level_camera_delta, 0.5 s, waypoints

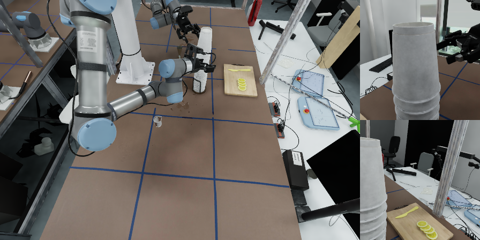R 169 644 820, 72 37 59, 67 -13 -73, 87. L 98 654 1046, 46 38 -80, -87 0 -50, 88. Camera 1010, 2 82 57, 100 -2 0

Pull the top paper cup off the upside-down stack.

R423408592548483487501 L500500500500500500500
